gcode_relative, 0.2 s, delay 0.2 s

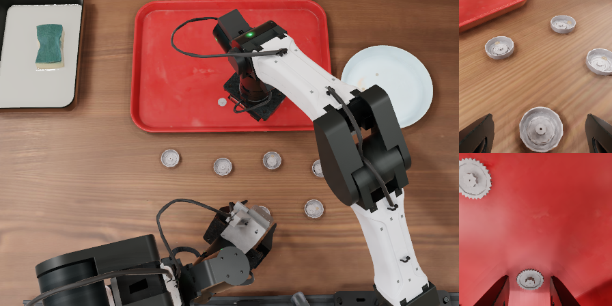R 390 -21 15, 0 -1 -100, -66 -75 1, 29. L 168 -21 34, 68 -57 -47, -65 -76 -1, 65. Camera 17 29 913, 30 0 -95, -2 -100 0

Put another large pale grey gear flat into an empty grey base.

T1 G91 G1 X1.2 Y1.0 Z2.6 A0.2 B-0.3 C0.0 S27.8
T2 G91 G1 X0.8 Y-2.2 Z-5.1 A0.0 B0.0 C0.0 S65.4
